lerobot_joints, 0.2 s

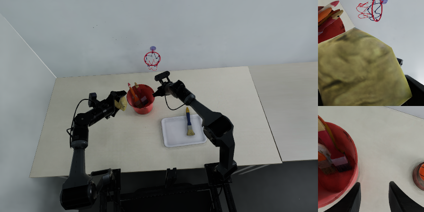R joints 27 113 -95 -3 39 9, 451 -21 197, 52 28 -81, 43 -90 -3, 33. L joints 6 63 -53 -63 49 -6, 319 186 328, 69 -58 -43, 24 -38 89, 85. Camera -118 12 1071, 47 -1 -88, -5 -100 -2
{"right_j1.pos": 27.4, "right_j2.pos": 112.9, "right_j3.pos": -94.5, "right_j4.pos": -3.3, "right_j5.pos": 39.2, "right_j6.pos": 8.6, "right_grip.pos": 33, "left_j1.pos": 5.8, "left_j2.pos": 62.9, "left_j3.pos": -53.2, "left_j4.pos": -63.2, "left_j5.pos": 48.6, "left_j6.pos": -6.0, "left_grip.pos": 85}

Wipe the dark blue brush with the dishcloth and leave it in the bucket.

{"right_j1.pos": 21.0, "right_j2.pos": 116.8, "right_j3.pos": -92.9, "right_j4.pos": -1.3, "right_j5.pos": 49.9, "right_j6.pos": 10.8, "right_grip.pos": 34, "left_j1.pos": 1.9, "left_j2.pos": 70.1, "left_j3.pos": -62.5, "left_j4.pos": -60.0, "left_j5.pos": 51.6, "left_j6.pos": -15.7, "left_grip.pos": 70}
